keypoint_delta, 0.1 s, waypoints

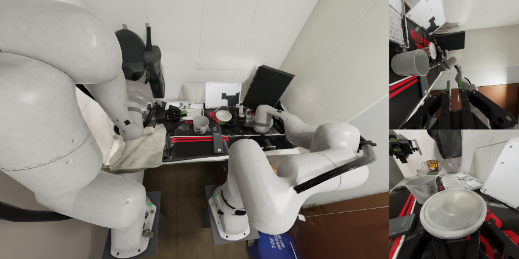R 250 685 681, -95 21 23, 24 0 97, 65. L -29 497 530, 96 3 28, 3 -100 1, 22. Camera 719, 4 77 64, 100 -5 0

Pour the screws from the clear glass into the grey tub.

R501499500510500540490500461 L499500501500495499500504499
